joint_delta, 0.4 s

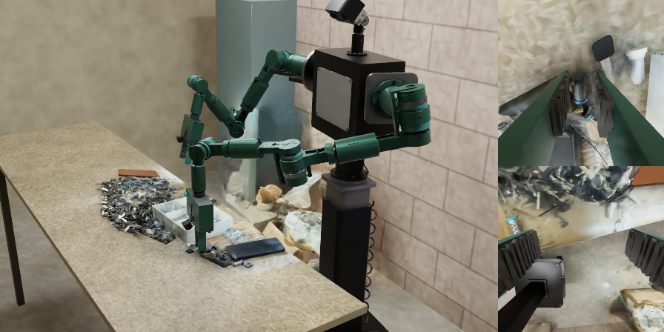R joints -76 62 116 -120 31 127 8, 444 -443 107, 26 4 -96, -1 -100 -4, 80. L joints 12 97 -6 -21 -79 81 -43, 549 150 30, 0 1 -100, 0 -100 -1, 21. Camera 947 1676 862, -32 -88 -34, -94 34 0

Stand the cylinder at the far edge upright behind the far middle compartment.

L504514504533494491519501
